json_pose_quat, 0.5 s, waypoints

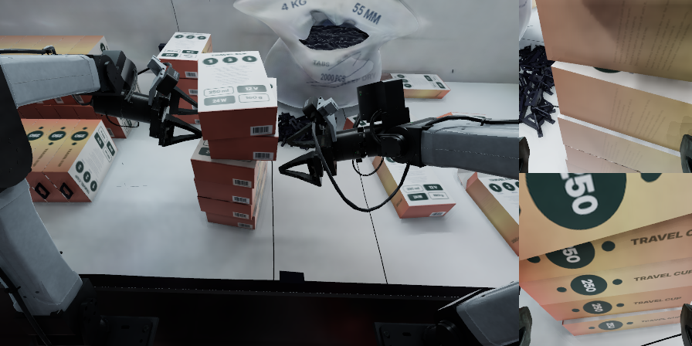R 303 -41 185, 14 91 -39, 97 -21 -14, 98. L 384 161 202, 12 -94 -32, -98 -15 9, 98. Camera -77 21 552, 66 0 -75, 2 -100 2
{"right": {"position": [0.303, -0.041, 0.185], "rotation": [0.391, -0.671, -0.492, -0.393], "gripper": 0.098}, "left": {"position": [0.384, 0.161, 0.202], "rotation": [0.405, 0.633, -0.510, 0.418], "gripper": 0.098}}

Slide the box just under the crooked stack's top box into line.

{"right": {"position": [0.340, -0.032, 0.250], "rotation": [0.377, -0.643, -0.508, -0.431]}, "left": {"position": [0.388, 0.132, 0.251], "rotation": [0.378, 0.617, -0.529, 0.444]}}
